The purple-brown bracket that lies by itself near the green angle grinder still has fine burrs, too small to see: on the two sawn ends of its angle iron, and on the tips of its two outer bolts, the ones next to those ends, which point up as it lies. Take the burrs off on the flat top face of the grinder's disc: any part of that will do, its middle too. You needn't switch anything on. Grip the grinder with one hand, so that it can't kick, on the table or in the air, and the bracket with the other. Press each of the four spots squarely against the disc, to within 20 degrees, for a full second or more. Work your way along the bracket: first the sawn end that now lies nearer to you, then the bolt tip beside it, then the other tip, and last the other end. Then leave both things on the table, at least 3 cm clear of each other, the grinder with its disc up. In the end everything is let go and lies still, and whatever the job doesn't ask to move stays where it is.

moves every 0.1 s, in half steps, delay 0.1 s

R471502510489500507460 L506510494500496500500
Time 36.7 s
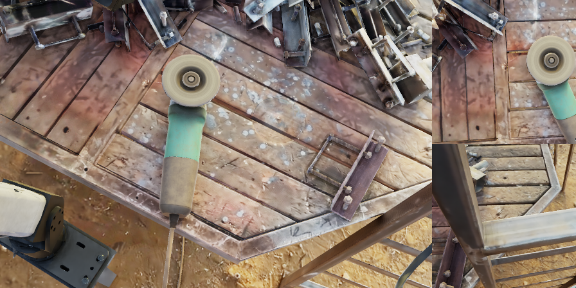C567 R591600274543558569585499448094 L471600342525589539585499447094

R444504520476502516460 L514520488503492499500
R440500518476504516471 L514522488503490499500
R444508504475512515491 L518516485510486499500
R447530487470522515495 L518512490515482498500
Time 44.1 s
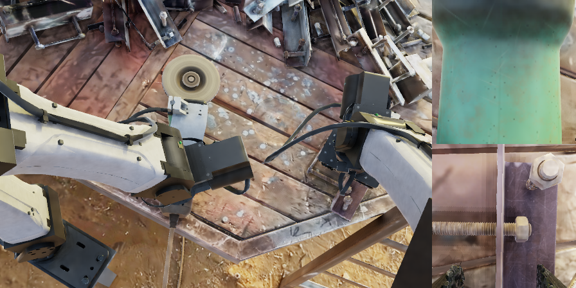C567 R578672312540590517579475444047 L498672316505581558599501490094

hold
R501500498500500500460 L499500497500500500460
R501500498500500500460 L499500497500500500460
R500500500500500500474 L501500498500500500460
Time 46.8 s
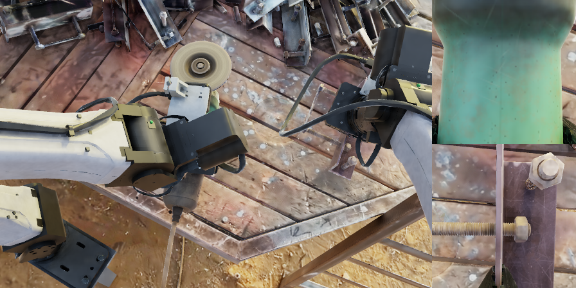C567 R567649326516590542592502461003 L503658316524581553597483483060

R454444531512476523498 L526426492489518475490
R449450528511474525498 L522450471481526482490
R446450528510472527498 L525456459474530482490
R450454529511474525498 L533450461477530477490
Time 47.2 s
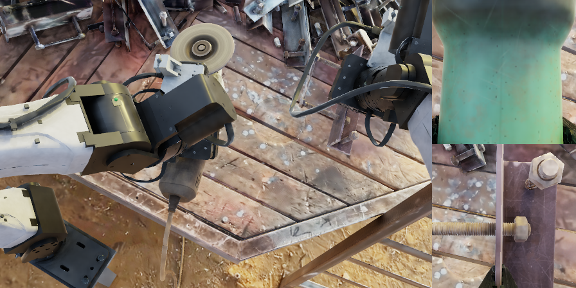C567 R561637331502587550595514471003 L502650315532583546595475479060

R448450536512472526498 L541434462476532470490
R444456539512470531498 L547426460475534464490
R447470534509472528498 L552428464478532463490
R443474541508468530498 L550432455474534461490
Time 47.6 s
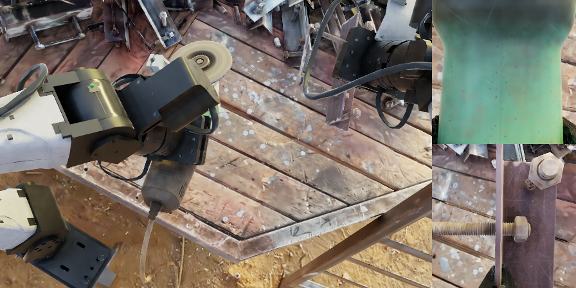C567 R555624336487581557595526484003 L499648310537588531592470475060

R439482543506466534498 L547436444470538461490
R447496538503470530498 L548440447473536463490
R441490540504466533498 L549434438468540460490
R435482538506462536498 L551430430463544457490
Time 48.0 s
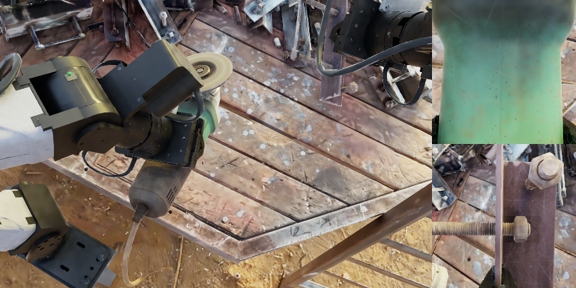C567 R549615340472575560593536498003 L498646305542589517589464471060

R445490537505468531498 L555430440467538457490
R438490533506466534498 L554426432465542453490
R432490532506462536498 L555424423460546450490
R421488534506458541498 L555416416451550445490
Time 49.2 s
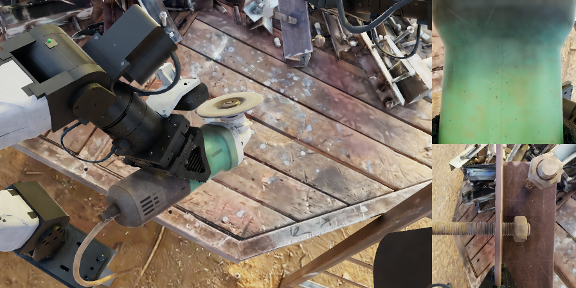C567 R529601348430552550570561536003 L501637293562575475565434462060

R446538500498476527498 L551398442455534438490
R451538501499478525498 L550398444455534438490
R452528499502478524498 L548396447455532438490
R451516496505480524498 L546396446454532437490
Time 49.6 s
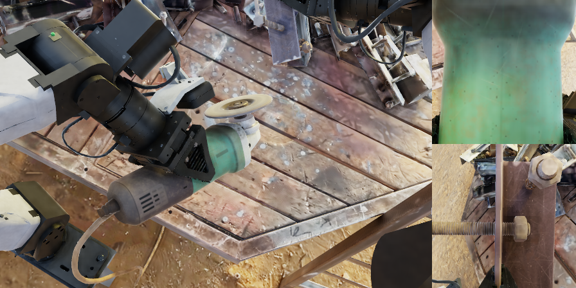C567 R525605347425549545566565538003 L502636293565570470559429462060

R453508493505480524498 L543396447455530438490
R457502493506482522498 L542398446456530441490
R463492492505484519498 L541402447458528445490
R466488491505484519498 L540404449457526447490
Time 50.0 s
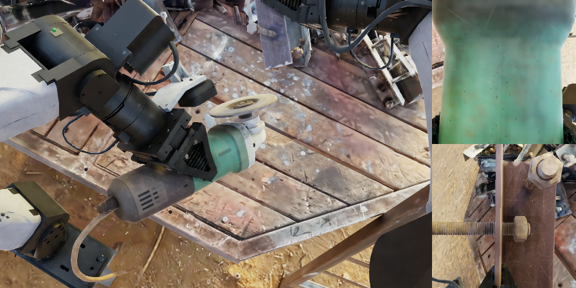C567 R523608347423547544563567540003 L503634292567566467554425461060

R467488489503486518498 L540406449458524449490
R467490489503486518498 L540406449458524449490
R469490489501486517498 L535408449460524450490
R476486490502490513498 L532412447460524450490
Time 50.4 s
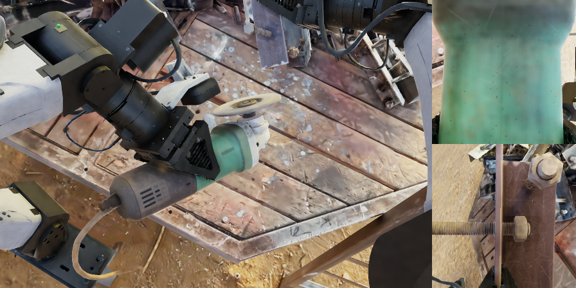C567 R521608347421544542560568542003 L504633293568564465553424462060

R485484494503492511498 L527418446462522454490
R493490496501496505498 L522424448463520457490
R499496495 L518430450465520461490
L514434453468518464490
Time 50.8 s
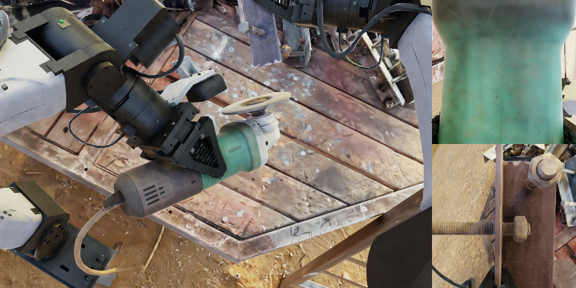C567 R519606347417539540555570545003 L506630292571559461547420463060

L512440456470516468490
L512446461472514469490
L510450464474514473490
L508454467478512475490
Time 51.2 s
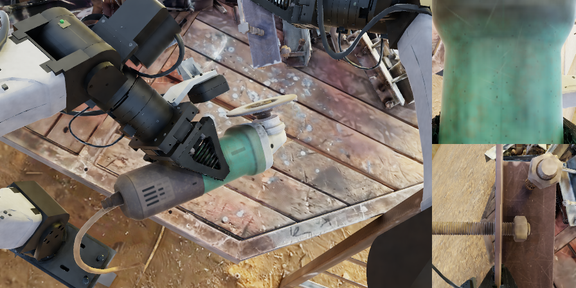C567 R519606347417539539554571545003 L507628290573554458542416465060

L506460471478510478490
L505464473481510482490
R502504501 L504470477483508485490
R502504501 L502476480487506487490
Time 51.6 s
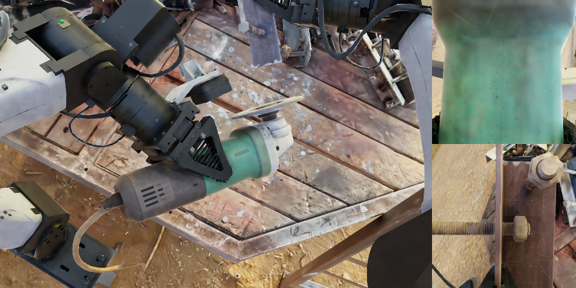C567 R519606346417539539554570546003 L508626288574548454537413468060

R502504501 L502478485487506490490
R502504501 L502480485489506491490
R502504501 L502480485489506491490
R502504501 L502482485489504491490
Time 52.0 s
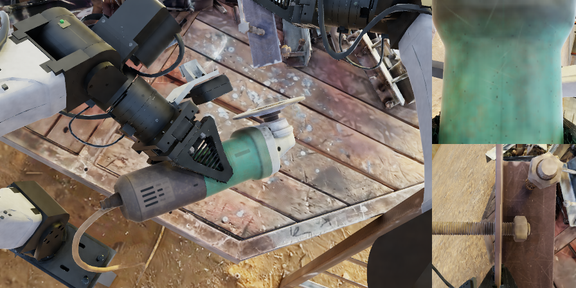C567 R519606346417539539554571546003 L508625288574547453536412469060

R502504501 L502482485489504491490
L502482485489506491490
L502482485489506491490
R511514478498500499498 L502482485489504491490
R516524458498498499498 L501482487489504491490
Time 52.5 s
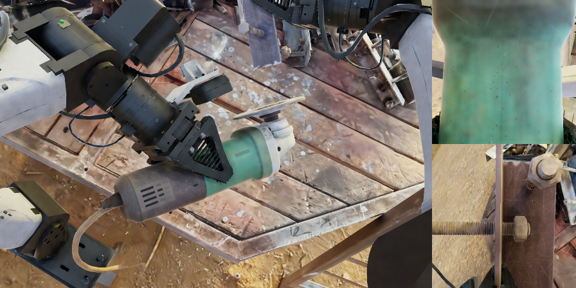C567 R518606346417539539554571545003 L508625288574547453536412469060

R519530444498496496498 L501482487489504491490
R516514461 L501482487490504489490
R519506467505496499498 L502482485490506489490
R514508469507498500498 L502482485490506489490
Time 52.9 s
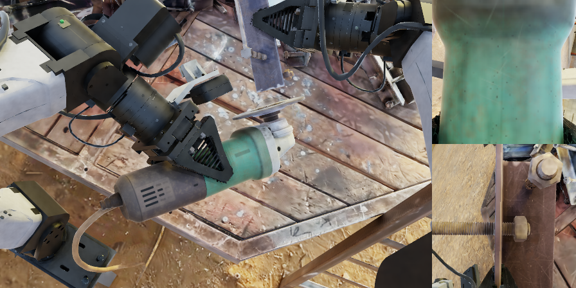C567 R520610339417542537555572543003 L508625288574547453536412469060

R512514465 L501482487490506489490
R511512469 L501482487492506490490
R511504481508496502498 L501482487492506490490
R513508482 L502484489493504491490
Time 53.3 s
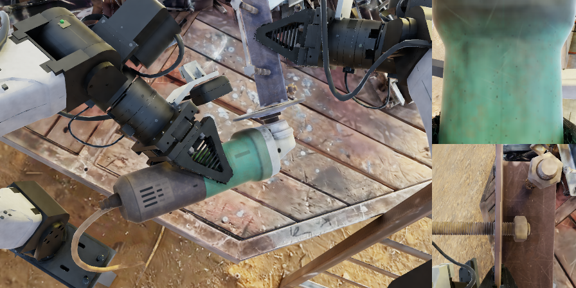C567 R521611334417542537556571544003 L508625287574546452536411470060

R514514480 L502486492493504491490
R513518478 L502486492493504491490
R514520476 L501486494495502492490
R514518480 L502486497495502492490
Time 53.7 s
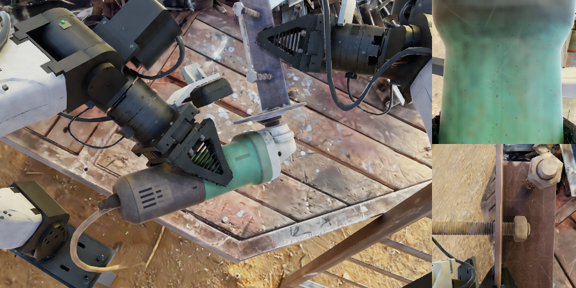C567 R521611333417541538555569546003 L508625287574546451535411471060

R514516485 L504486498496502491490
R510516487495500504498 L504486498496502491490
R510518487493500503498 L504486498496502491490
R510516487493500503498 L504486498496502491490
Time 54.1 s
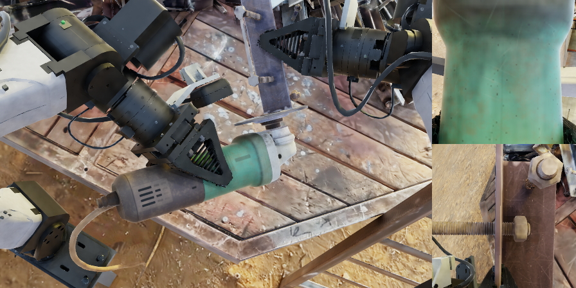C567 R522611332417541538555568547003 L508625286574546450535411471060

R510518487492500505498 L504486498495502492490
R509518489491500504498 L504486498495502492490
R509518489492500502498 L504486498495502492490
R509518489492500502498 L504486498496502491490
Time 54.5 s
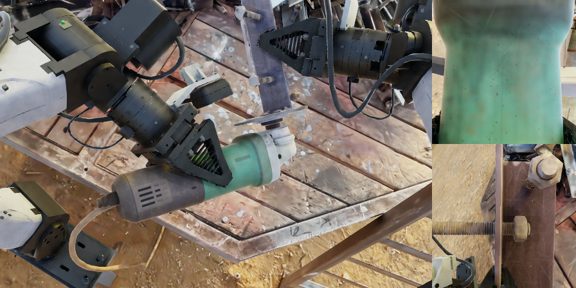C567 R522611332417540538555568548003 L508625286574546450535411471060

R509518489492500502498 L504486498496502491490
R510518492492500502498 L504486498495502492490
R510518492492502502498 L504486498495502492490
R510520492492502502498 L504486498495502492490
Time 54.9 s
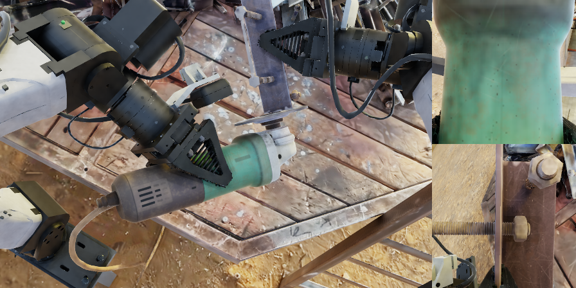C567 R522611332416539538554568549003 L508625286574546450535411470060

R510520492490502501498 L504486498495502492490
R510520492490502501498 L504484498496502491490
R511518493491502499498 L505484499496502491490
R511518493491502499498 L505484499496502491490
R501494510500504504498 L502488480485504498490
R494472526508506510498 L499490462475508503490
R496466542503516514498 L501484459470504508490
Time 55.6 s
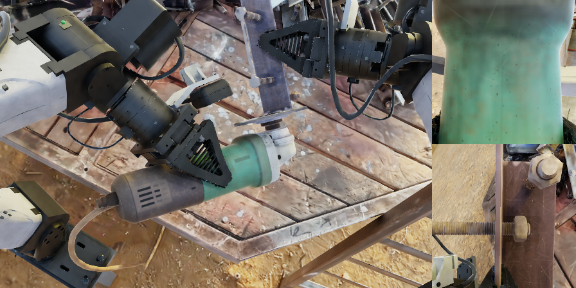C567 R522611332416539538554569548003 L508625286574546450536411471060

R498458555505522515498 L504478458465502512490
R501452564507528516498 L507468460462498512490
R503450569505534515498 L510458464464494513490
R507452570506540517498 L513444470464490513490
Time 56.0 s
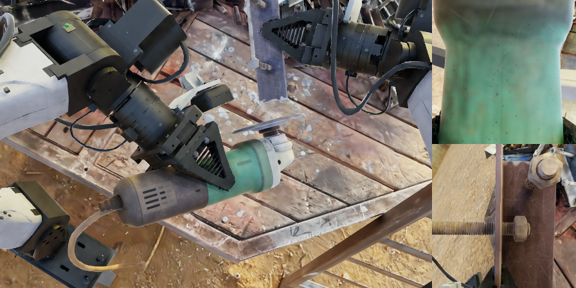C567 R523610337418535545553575539003 L508624284572546448543411481060

R509452571506542517498 L513434478467488513490
R509452566508546521498 L511424486467484513490
R509444566513548522498 L509424489466482514490
R512440561515552525498 L503426490464482518490
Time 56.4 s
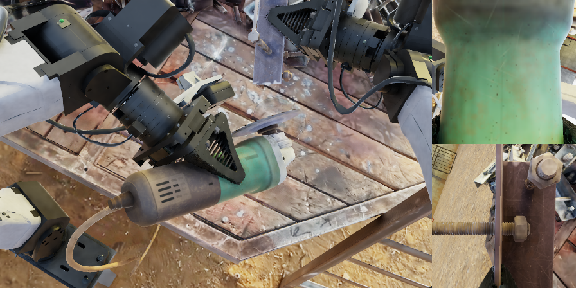C567 R526611343424532557552582523003 L510618284574544449550414497060

R516432559520554526498 L500428493462482521490
R521426554521558527498 L496432495462480524490
R522420553525558529498 L495438497461480526490
R525416548526560530498 L495446501460478528490
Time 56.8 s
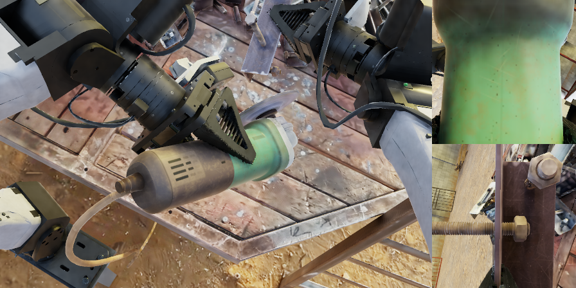C567 R528613347435529571546589505003 L511608285576543451555417513060

R527412544527560528498 L496454507461478530490
R530410539527558528498 L497462510464478530490
R533406534530556527498 L496468511466480529490
R532406528532550524498 L495476509470482526490
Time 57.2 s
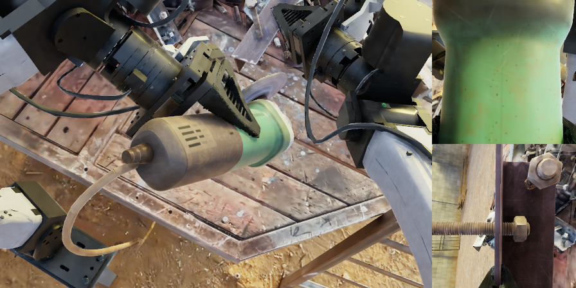C567 R530615349450527582535593491003 L511599287578543455559425530060

R531406526534546521498 L494480506473484526490
R523406523536536514498 L496490500478490522490
R519404523539528509498 L496498495483494518490
R513402522538522506498 L498504492486498512490
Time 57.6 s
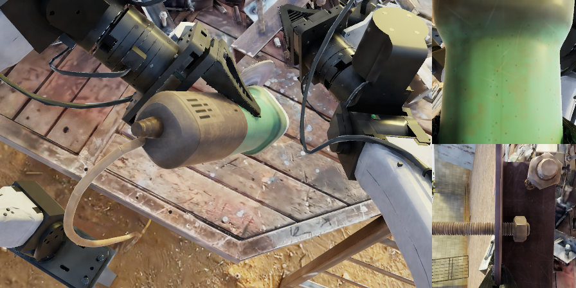C567 R532615350460526588527595484003 L510595290578545457561431540060

R511402521539518505498 L498506492487500511490
R508402519538516502498 L500504493489500510490
R508402519538516502498 L500504493489500510490
R509406517538514502498 L501502491490500508490
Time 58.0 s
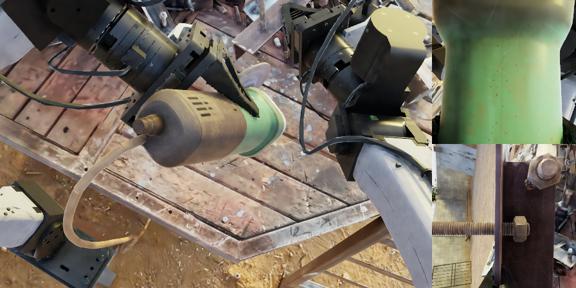C567 R533614350463525589525596484003 L510596290578546457562434542060

R511414516537512501498 L500500493495500504490
R496426491533510499498 L500498493
R476442462531508500498 L500498493
R461456444526504499498 L500498496
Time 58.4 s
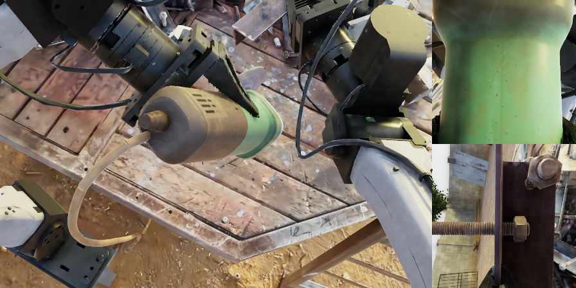C567 R533608350468517593524597491003 L510596289577547456564437545060

R468470448521502501498
R485478463516502500498
R513486470514506499498
R525488473513506498498
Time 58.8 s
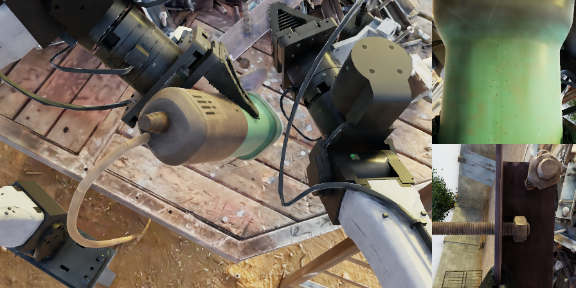C567 R526605341466512593524597496003 L510596289577547456564437544060

R526486476513504498498
R523482481513502498498
R527484486513502498498
R526486488511500497498
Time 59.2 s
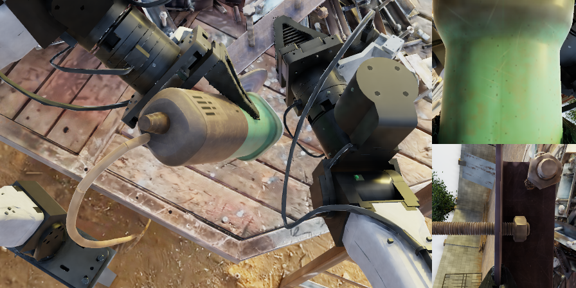C567 R528606336468512594524597496003 L510596289576547455564437544060

R525486489511500497498
R520494493508500498498 L500500504
R516504496504498498498 L499504506
R514508499 L499506509
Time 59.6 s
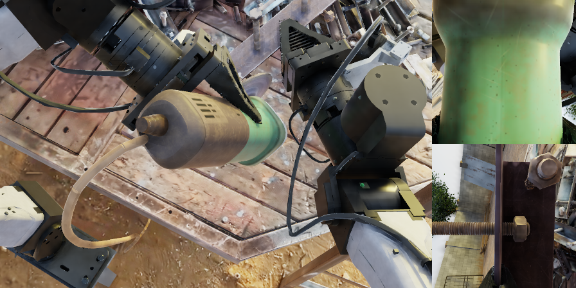C567 R529605335468511594523597497003 L510595287576545453564437544060

R514506499 L499506509
R514508499 L499506509
R514508499 L499506509
R514508499 L499506509
R514508499 L499506509
R514506499 L499506509
R514508499 L499506509
R514508499 L499506509
R514508499 L499506509
R514506499 L499506509
R514508499 L499506509
R514508499 L499506509
R514506499 L499506509
R514506499 L499506509
R514512515511494497498 L499484486492502498490
R513518533520490498498 L497462463482508494490
R513518533517490499498 L497464466482508494490
